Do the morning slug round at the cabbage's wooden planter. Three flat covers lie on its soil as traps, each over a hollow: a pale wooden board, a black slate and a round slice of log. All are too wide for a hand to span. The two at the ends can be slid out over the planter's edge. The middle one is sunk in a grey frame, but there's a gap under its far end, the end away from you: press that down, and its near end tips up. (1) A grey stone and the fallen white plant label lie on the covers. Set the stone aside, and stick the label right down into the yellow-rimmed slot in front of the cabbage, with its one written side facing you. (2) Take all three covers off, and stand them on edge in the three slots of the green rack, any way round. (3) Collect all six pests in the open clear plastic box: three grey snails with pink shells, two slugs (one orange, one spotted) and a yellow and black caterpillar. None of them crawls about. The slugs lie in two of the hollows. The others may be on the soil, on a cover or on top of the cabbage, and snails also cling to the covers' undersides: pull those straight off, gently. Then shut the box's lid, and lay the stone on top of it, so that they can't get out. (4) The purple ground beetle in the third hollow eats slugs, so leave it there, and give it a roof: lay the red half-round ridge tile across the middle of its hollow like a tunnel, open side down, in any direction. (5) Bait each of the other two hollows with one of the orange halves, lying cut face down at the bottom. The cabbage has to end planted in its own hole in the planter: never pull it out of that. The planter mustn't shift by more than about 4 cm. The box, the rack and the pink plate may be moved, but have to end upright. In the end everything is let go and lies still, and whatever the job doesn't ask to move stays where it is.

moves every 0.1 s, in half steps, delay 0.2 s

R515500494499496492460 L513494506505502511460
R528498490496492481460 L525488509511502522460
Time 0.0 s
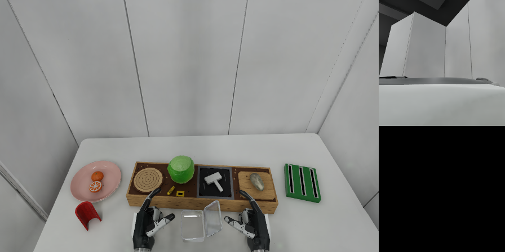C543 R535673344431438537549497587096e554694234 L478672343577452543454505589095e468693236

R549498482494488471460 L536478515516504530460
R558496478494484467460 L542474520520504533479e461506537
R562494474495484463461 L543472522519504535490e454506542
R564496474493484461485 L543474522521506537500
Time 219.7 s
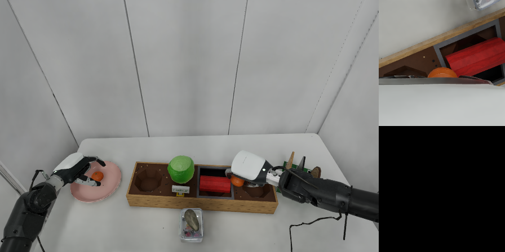C543 R543674368487599504411486543047e620619306 L413678377555582516502480598065e395651278

R571530510500510482490 L479504523498506526500
R558548506500508486490 L474508527498506532500
R542560502499506490490 L471510532497506536500
R525566497497504494490 L471510538497506538500
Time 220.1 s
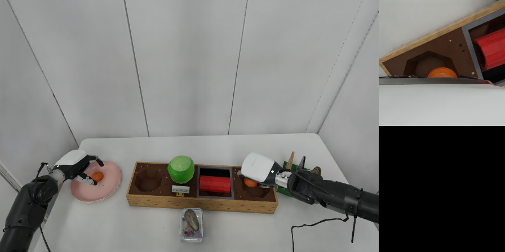C543 R555679370500600507412497547047e623619303 L408681380538592511509484598065e396647284

R510562497 L472510541497506538500e516460549
R500538498 L476508539499506534500e518460547
R498518498 L477504535500506532500
R500506498 L480502530498504526500
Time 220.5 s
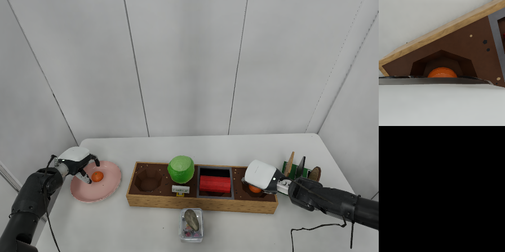C543 R560689370504600507413501549047e623623302 L402687386513599506516492598065e398642291

L489502525500504518500
L495502522500504514500
L496502518500504512500
L496502516501502510500
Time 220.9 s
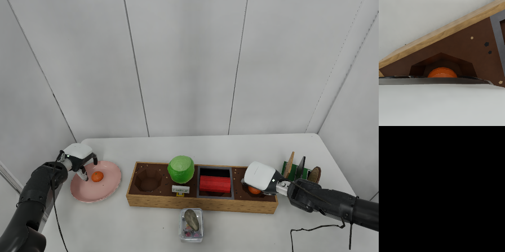C543 R560690370504600506413501549047e622624302 L397689390496600504519496598065e401638297

L496502514499502510500
Re503510496 L494504513499502510500e513480520
Re503510494 L494502513499504510500e513480520
L494496511501502508500
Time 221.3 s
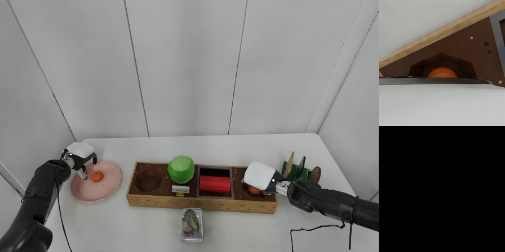C543 R560690370504600507413501549047e622624302 L395691392489599503520499598065e404637300

L499490508
L503494505
L502496502
hold
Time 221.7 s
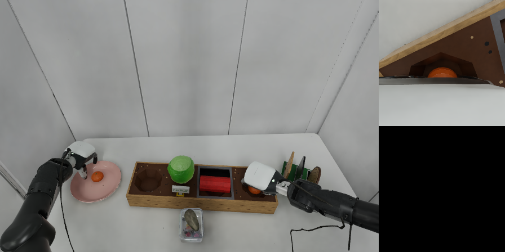C543 R560690370504600507413500550047e623626302 L395691393485599503521500598065e405635303

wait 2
R500500500500500500523 L506510497
R502500500500500500523 L515522492
R502500500500500500518 L522536489
R502500500500500500506 L520550485
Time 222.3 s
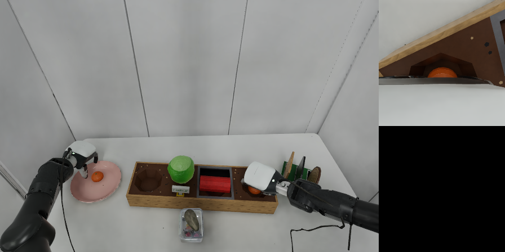C543 R560690370504600507413500549050e623626302 L396691394485599504521499598065e405635302

R502500500500500500506 L510550489
R502500500500500500506 L507546495
R502500500500500500506 L504528499498500498460
R502502500500500500505 L504512499498502498460
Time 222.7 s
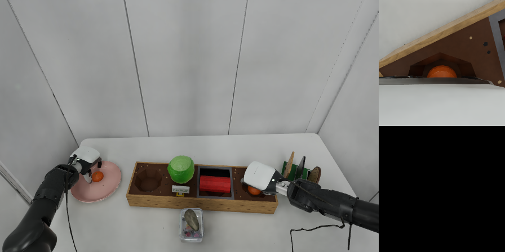C543 R560690370504600507413500549053e623626302 L398698392485599504521499598065e406639301

R502502500500500500505 L504504499500502500460
R500502500500500500506 L504502501500502500461
R502500500500500500506 L502502500500500500461
R502502500500500500505 L500502498500500500461
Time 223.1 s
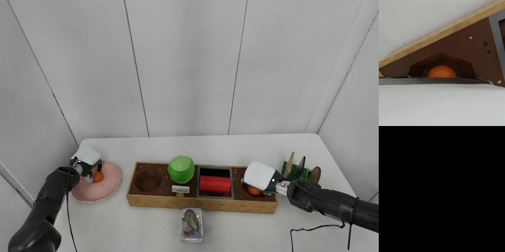C543 R560690370504600507413500549053e623626302 L398700392486599504521499598045e407640302

R502482500500500500505
R502464500500500500505
R502444500500500500505
R502432502 Le497490504
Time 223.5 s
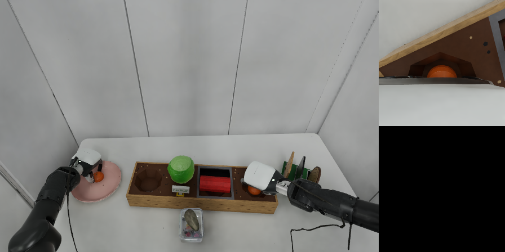C543 R560690370504600506413501549055e623625302 L399700392486599504521499598045e407640302

R497432504 Le497488504
R498440502 L496502499
R498464500 L498500500
R498482500
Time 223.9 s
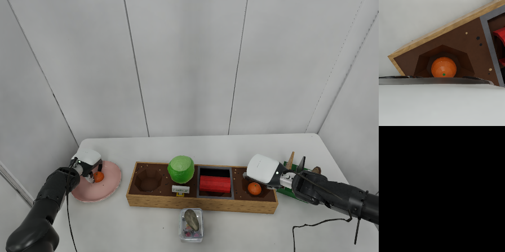C543 R560680370504600506413501549056e624619301 L399700392486599505521498598045e407639302

R498494498 L498484500
L500466500
L500454500
L494450501
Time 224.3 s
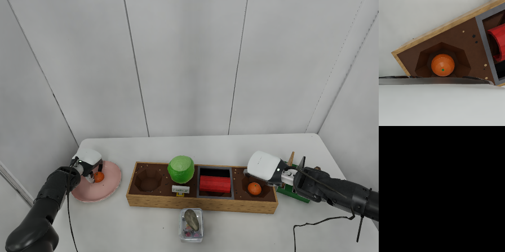C543 R560676370504600507413500549056e625617300 L399700392486599503522500598045e406638302

L491452505
L493458505
L495472503
L497476504
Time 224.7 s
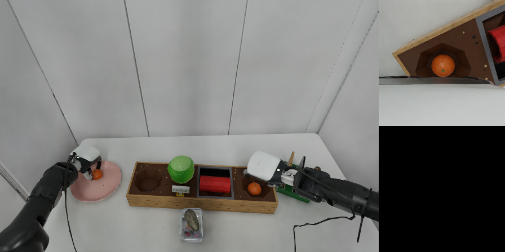C543 R560676370504600506413501549056e625617300 L399693391486599503522501598045e403635300

L497478504
L499476504
L499474504e492476501
L499474504e492474501
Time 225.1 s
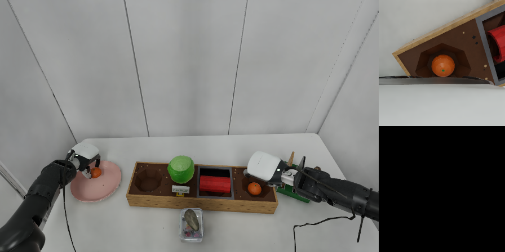C543 R560676370504600506413501549056e625617300 L399690391485599503522501598045e401633299

L493474505
L495478507
L497486506
L499492504
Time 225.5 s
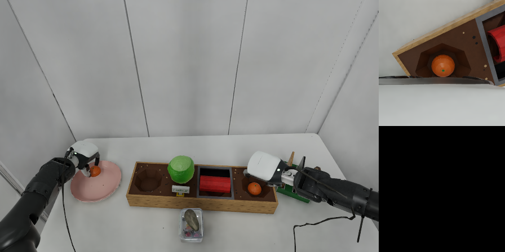C543 R560676370504600506413501549056e625617300 L399688391486599503522501598045e400631299

L500494502
L502494502
L502494502
L500494502
L500496502
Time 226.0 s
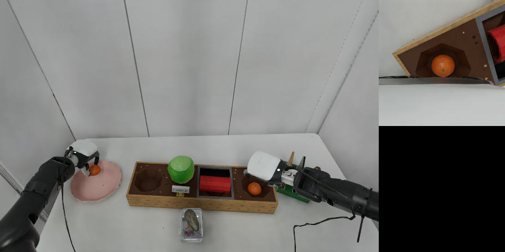C543 R560676370504600506413500549056e625617300 L399687391485599503522500598045e400630299

L497496504
L498496502
L500496502
L502494502
L502496502
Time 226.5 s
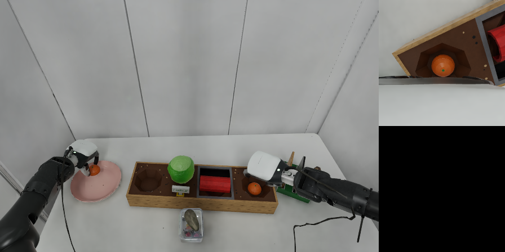C543 R560676370504600506413500549056e625617300 L399687391485599503521500598045e400630299

L500496502
L500496502
L500496502
L522484501500504500490
L542474500500510500490
L564464501502516498490
L570458504502518498490
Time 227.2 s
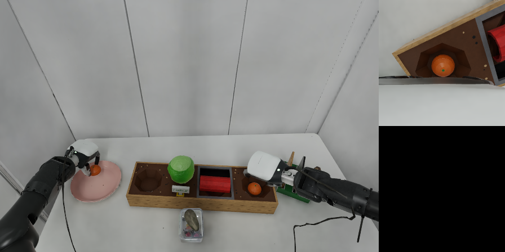C543 R560676370504600506413500549056e625617300 L401686391485599503523501597045e400630299

L564460501500516500490
L567460499502516500490
L571462498502516498490
L574464494502518498490
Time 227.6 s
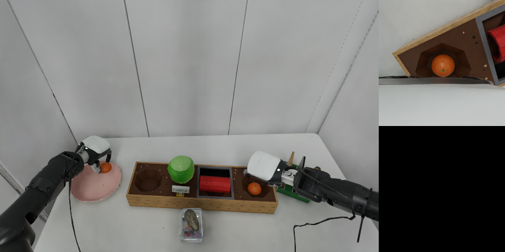C543 R560676370504600506413500549056e625617300 L413681390486599504534501594045e399627299

L574470490502518498490
L577476486502518500490
L577480484500520500490
L577486480500520500490
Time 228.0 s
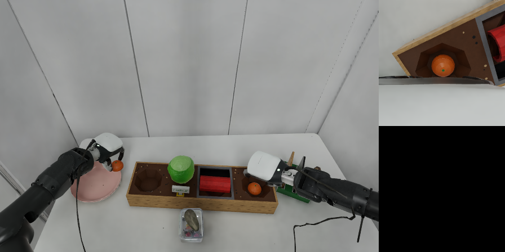C543 R560676370504600506413500549056e625617300 L427676389487599506544500590045e399625299

L576492478502520500490
L580498475500520500490
L575508470500520500490
L573516468500520500490
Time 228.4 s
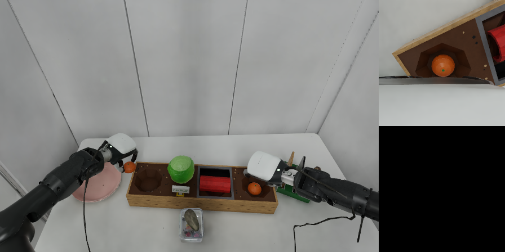C543 R560676370504600506413500549056e625617300 L441674385488599508555500584045e400625300

L567518469500518500490
L543516480500512500490
L528524488500508500490
L519530495
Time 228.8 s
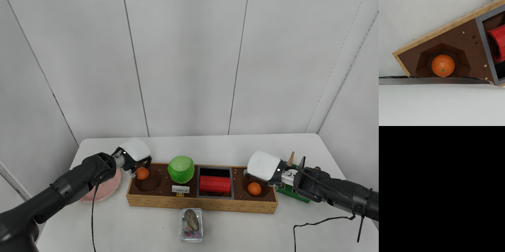C543 R560676370504600506413500549056e625617300 L453676379489599509564500576045e401626301

L517534494500504500490
L517532492
L511518495
L504514501
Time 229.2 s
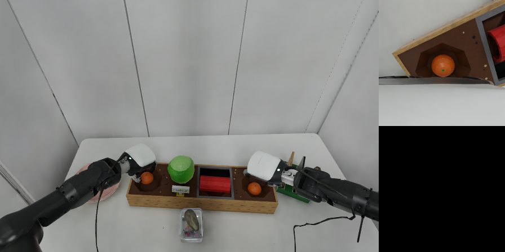C543 R560676370504600506413500549056e625617300 L456681378489599510567500574045e402629301

L502512502
L502514502
L502516502
L499516504
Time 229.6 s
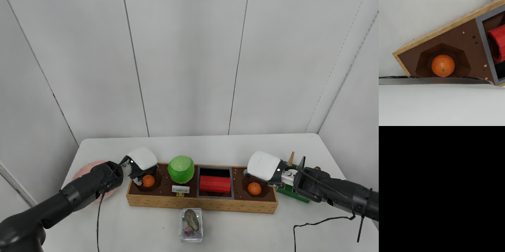C543 R560676370504600506413500549056e625617300 L457684377489599510567500574045e403631301

L500516502
L502510500
L502504500
hold
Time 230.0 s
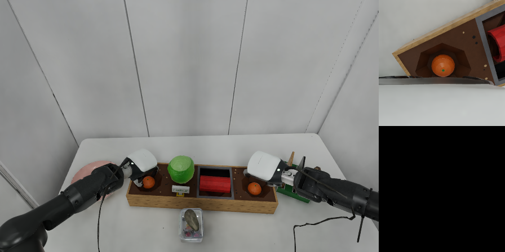C543 R560676370504600506413500549056e625617300 L457687377489599510567500574045e403633301

L501498504
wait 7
R519496480 L500500500500500500525
R538492459 L500500500500500500525
R554490447 L500500500500500500520
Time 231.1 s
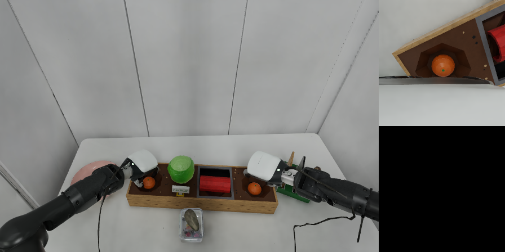C543 R560676369504600506413500549056e626617299 L457688377489599510567500574045e403633301

R556492441 L500500500500500500506
R555492441
R553494441
R552494443
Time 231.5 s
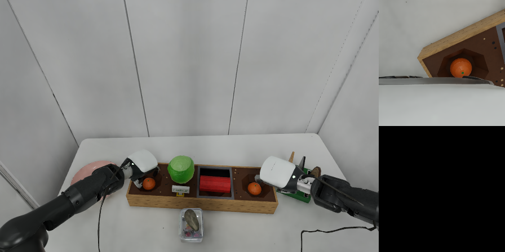C543 R569673360504600507413500549057e632613290 L457688377489599510567500574057e403633301

R533498462
R515502482
R501502496 L500476500
R496502497 L500452500
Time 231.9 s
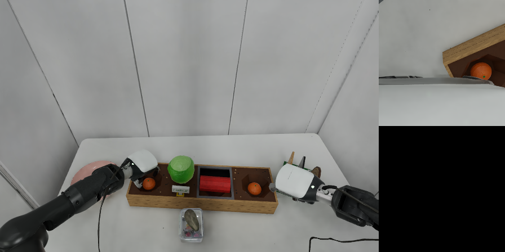C543 R578671352504600507413500550057e637609280 L457688377489599510567500574057e403633301

R496502497 L496430497503498494500
R498502498 L490414501505496491500
L484430498503494490500
R498504498 L473446494504490482500
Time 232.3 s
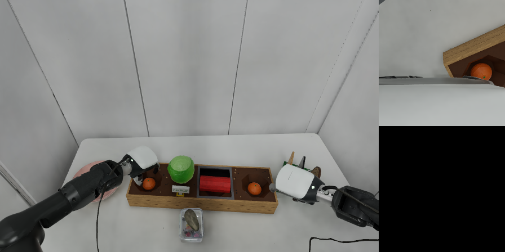C543 R577671352504600507413500550057e637609279 L458680377492599510567498574057e402630301

R496504499 L467456487506484471500
R498502500 L458466482507480467500
R498502500 L453480477505480466500
L453484475505482466500
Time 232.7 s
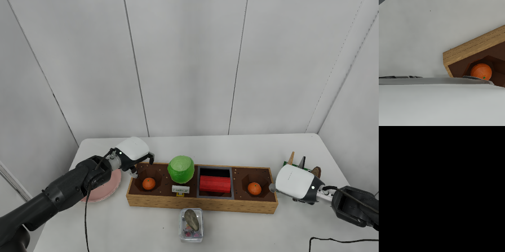C543 R577671352504600507413500550057e637609279 L456667376507599515561484578057e396627295

L455488476503482466500
L466496483501486480500
L472500484500488484500
L480494487500490482500
